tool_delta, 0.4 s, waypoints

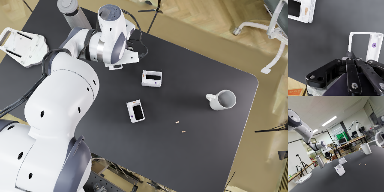R -111 865 364, -2 100 -1, -99 -2 -15, 3. Camera 964, 0 98 20, 100 0 0

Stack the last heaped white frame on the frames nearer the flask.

R531442500503500440497
